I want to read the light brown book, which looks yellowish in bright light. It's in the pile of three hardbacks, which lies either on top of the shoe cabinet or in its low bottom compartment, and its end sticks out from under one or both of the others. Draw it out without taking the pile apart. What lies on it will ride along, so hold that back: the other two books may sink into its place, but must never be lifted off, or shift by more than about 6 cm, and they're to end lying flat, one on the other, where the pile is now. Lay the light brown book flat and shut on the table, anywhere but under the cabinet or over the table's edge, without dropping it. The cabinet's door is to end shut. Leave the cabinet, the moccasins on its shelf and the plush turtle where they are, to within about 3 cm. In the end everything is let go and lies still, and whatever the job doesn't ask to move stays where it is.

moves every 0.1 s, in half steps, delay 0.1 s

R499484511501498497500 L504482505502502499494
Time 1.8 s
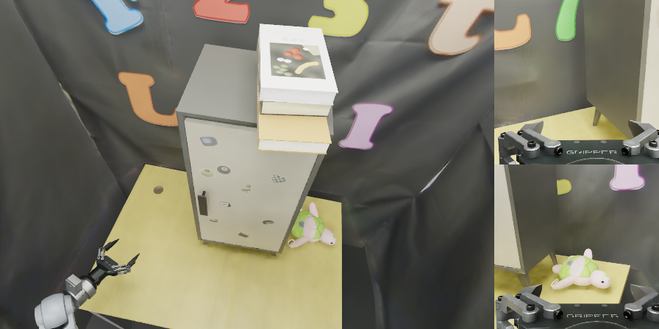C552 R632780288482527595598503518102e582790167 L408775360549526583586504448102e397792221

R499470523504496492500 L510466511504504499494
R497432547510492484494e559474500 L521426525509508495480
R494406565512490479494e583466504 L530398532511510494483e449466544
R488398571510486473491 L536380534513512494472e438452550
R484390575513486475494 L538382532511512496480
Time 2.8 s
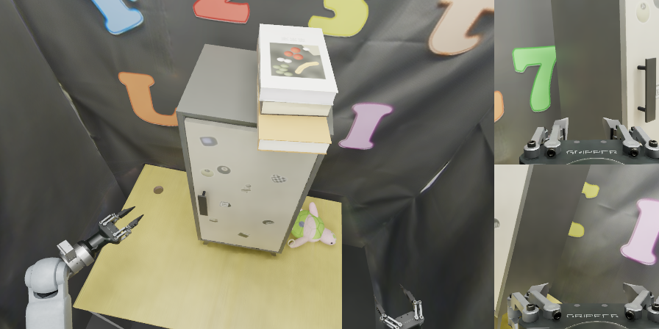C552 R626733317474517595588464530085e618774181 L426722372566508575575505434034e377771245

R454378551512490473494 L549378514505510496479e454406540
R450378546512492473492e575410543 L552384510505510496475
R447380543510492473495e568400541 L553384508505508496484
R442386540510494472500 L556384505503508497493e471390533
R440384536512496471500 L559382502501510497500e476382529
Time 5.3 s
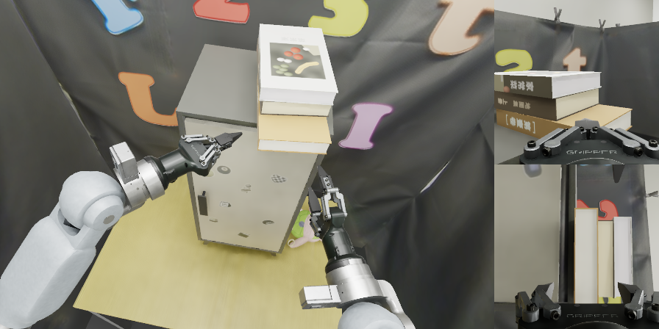C552 R543623339485499599500400499076e618663218 L506610356582500557557501418000e395662261

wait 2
R494496521 L519496513496500501500
R491496543 L536494526495500504500
R489502575 L559496544496500506500
R487502595e456462538 L571492557497502505500e584448519
R489504600e449460538 L576496559e588450519
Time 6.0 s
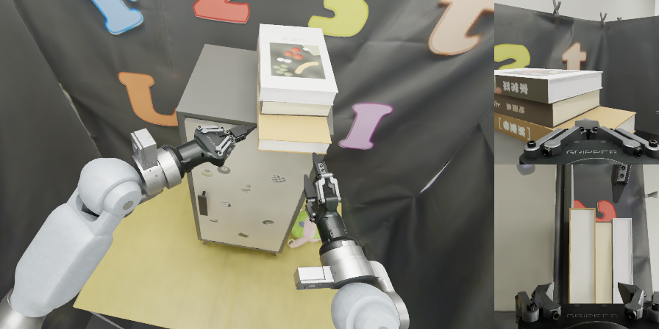C552 R540622352484498599500400498076e614659224 L519609363583505555555500417000e404657265

R494502597498504501500 L566496560
R494502590498504501495 L557500553
R491506587498502501495 L554502543
R495504563500500500460 L542498533
R500504540500500500460e474486511 L534500527e544488513
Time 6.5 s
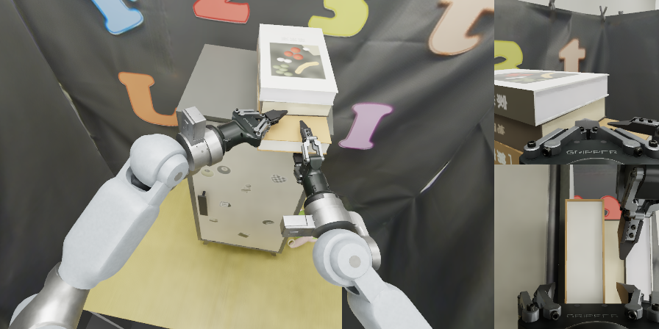C552 R537622372485499599500400499062e605653233 L534609375583505556556500417000e420650271

R502500518500502500460e476484491 L521498518e532490502
R504498505500502500460 L511500513
R503500501500500500461 L502498506
R503500501500500500461
R503500501500500500461
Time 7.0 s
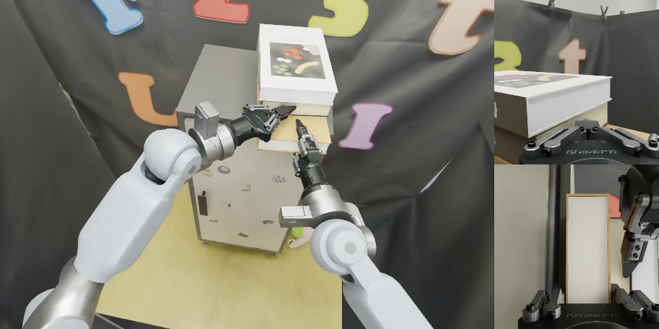C552 R537622374485499599500400499040e602651234 L537609377583505556556500417000e425648272

hold
R504494501 L499500503
R504490499497500499490 L499498503
R504486480 L499496504
R502482460e488490458 L501496502
R500484435e495492439 L499494503
R495486420 L496492508
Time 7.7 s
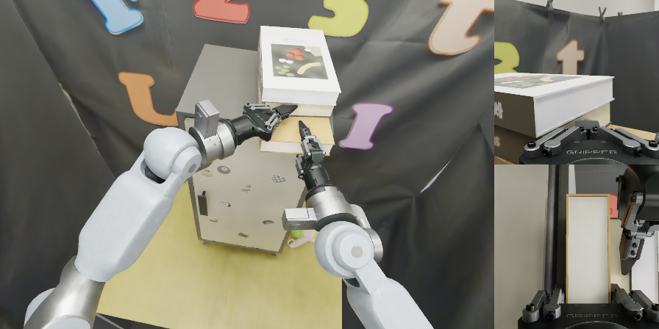C552 R539621369486501599500400501040e601650230 L538608376584505555555500416000e426648272

R490486413 L491488511
R500500500500500500490 L500500500500500500500
R500500500 L500500500
R502504514 L499504504
R506502504 L497500503
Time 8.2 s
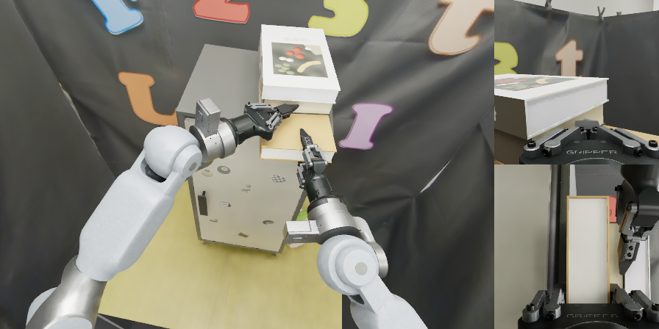C552 R539621365485501599500400501040e602650225 L538607376584505555555500416000e426648273

R504500505
R504500505
R504502505
R504502505
R503494501 L498494501498498501500
R501486497497504499490 L499488503
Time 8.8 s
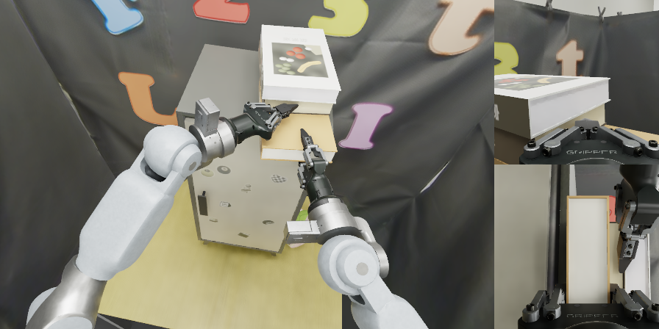C552 R539621366485501599500400501040e601650224 L537607377583506555555500417000e427648273

R499482484 L499482503
R498480469 L497484503
R498482454e488496451 L497484503
R493484446e490496442 L497482503
R492486444 L496488506
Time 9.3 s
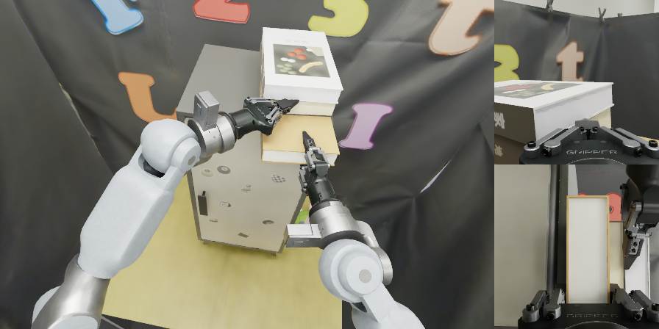C552 R539620360488504599500400504040e599649220 L537603376584505554554500416000e429648273

R490486449 L495496510
R490488457 L497506511
R489488468e490500463 L497510511
R488488470e485498461 L497514511
R490488470 L498516513
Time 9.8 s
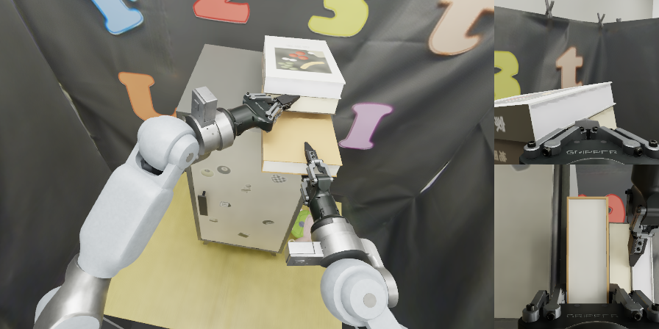C552 R539620354488504599500400504040e599649213 L537600376584504555555500416000e430647273

R489490472 L499516511
R489490474 L499518511e505496496
R490492476e488500468 L499514509
R490492476e482498466 L499512509
R493492477 L500508506
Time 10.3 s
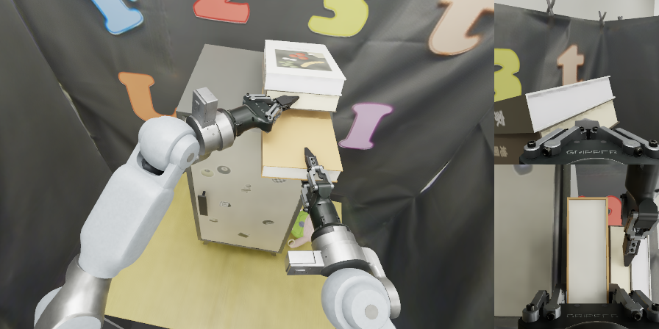C552 R539620350488503599500400503040e597649208 L537602377583505555555500417000e430647273

R493492484 L499506504
R492492488 L499504503
R492492488e493500485 L499504503
R492492488e493500485 L499504503
R492492488
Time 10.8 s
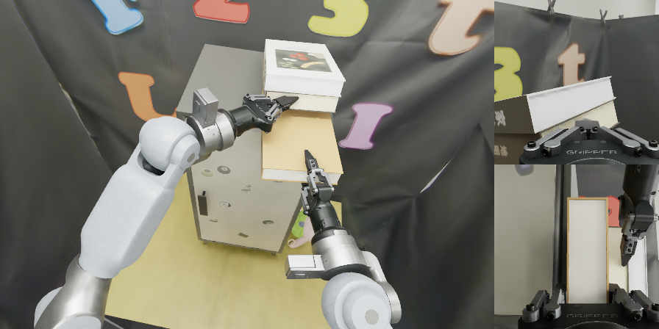C552 R539620349488503599500400503040e595649205 L537603377583505555555500417000e430647273

R492492490
R492492490
R492492490
R492492490
R492492490
R492492490
R492492490
R492492490
R492492490
R491492480 L500502500
R490490470 L500506500
R491490453 L497510499
R491492440 L492512496
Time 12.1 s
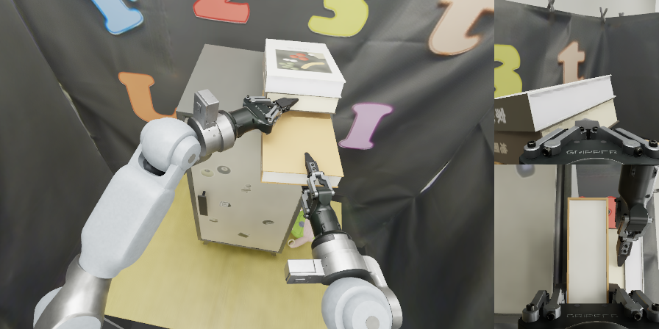C552 R539620345488503599500400503040e595650201 L537605377583506555555499417000e429647272

R489492428e497518438 L489512493
R487494422e493520433 L486512490
R490496417 L472506480
R492498416 L461500471
R492498416504498501490 L461490464
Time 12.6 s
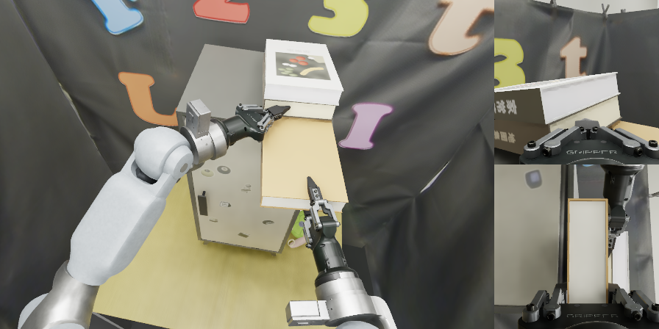C552 R538620328488503599500400503040e595655189 L531609375583506556556499417000e423648269

R492500416 L467488462
R492500423e492534435 L475488468
R492498431e483530436 L481488473e489496472
R502466455514502498490 L494488481e499494479
R503464476513500500460 L502486487
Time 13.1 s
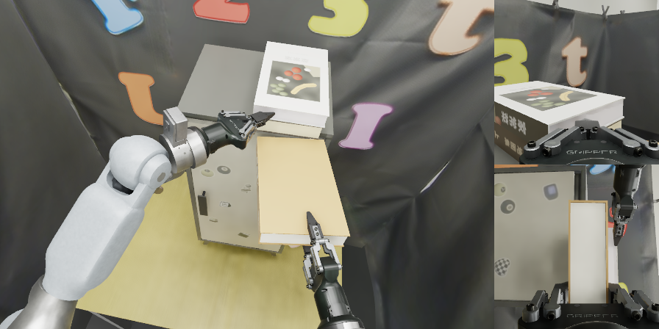C552 R536623313487503599500400503042e596661178 L524608370582507556556499417000e417649264

R502482493506500500460 L505488490
R503484495504500501460 L505488490
R500482494 L505488490
R500482494 L505488490
R500482494 L503490491
R501486496 L502492493
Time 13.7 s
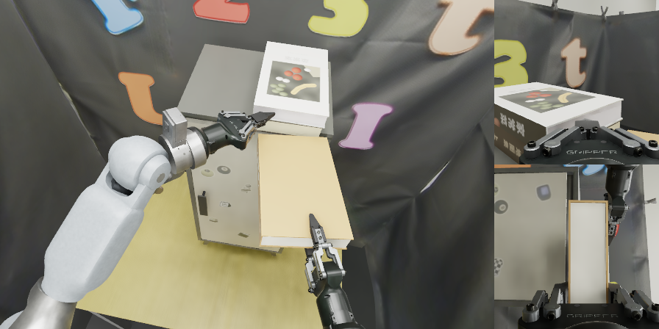C552 R537622313487502599500400502042e596662176 L524608369583506556556499417000e417648263

R501492496 L501494496
R499496498
hold
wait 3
R515508493 L492500494
R528514489 L484498489
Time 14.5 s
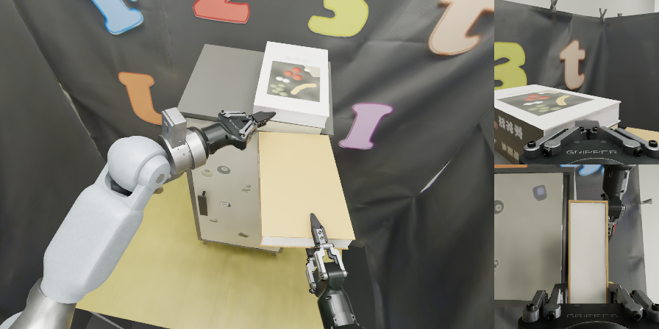C552 R538621312487500599500400500042e598665175 L524607368583505555555500417000e416649262

R559536481502498499490 L462498479500498500514
R580556474e565576468 L448502471501498502512
R591572477500496500490e575592473 L440500463501500502540
R587580482500494500490 L441502460498500501540e468510454
R582594494498492501490 L437502462498498501540e471508449
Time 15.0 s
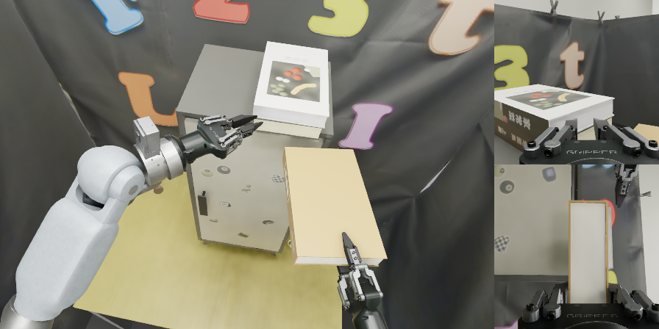C552 R558632306485498599500400497042e613682172 L512605360583505555556500417038e408651255

R576602500496492501490 L439502461500498500540
R571606504496492501490 L462502479500500500540
R567604505498492501490 L488506496498500501539
R563602507498492501490 L499508503498500501524e519486481
R561602507498490501490e536642526 L497506505498500501512e524484475
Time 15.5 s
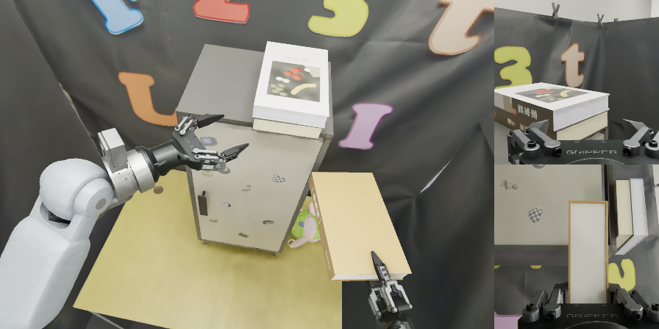C552 R578654307482498598500400498042e630709176 L504605354583505555555500417094e404653249

R559598506500490500490e474598445 L496504506
R571602504500492500490e433566398 L496502506
R586610506499496503490e422544397
R583608504497496503490 L499504503e516490484
R567610505497494503490 L499504503e519488481
